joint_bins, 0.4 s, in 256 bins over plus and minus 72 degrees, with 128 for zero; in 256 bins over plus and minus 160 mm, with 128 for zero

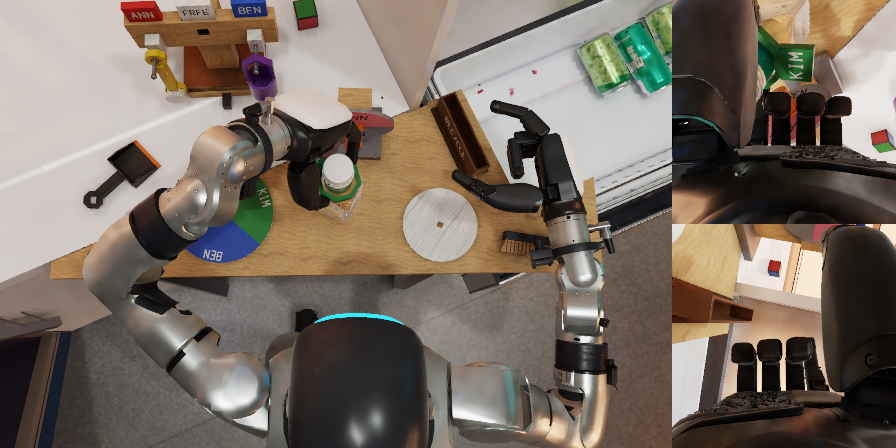R joints 12 -45 -20 -19 37 8 13, 331 -182 144, 47 83 31, 86 -50 5, 99, tips -67 41 191, -70 157 197, -56 85 122, -74 95 116, -93 101 109. L joints -88 65 -47 -16 -14 31 -63, 280 24 152, -31 -40 -86, -83 55 4, 55, tips -25 -57 199, -26 -133 205, -29 -83 134, -49 -87 131, -70 -93 128. Camera 81 27 878, 18 0 -98, -1 -100 0

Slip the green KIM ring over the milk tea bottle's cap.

128 128 128 128 128 128 128 255 128 128 128 128 128 128 128 128 128 128 128 128 128 128 128 128 128 128 128 128 129 128 116 128 128 128 128 128 128 128 128 128 128 128 128 128 128 128
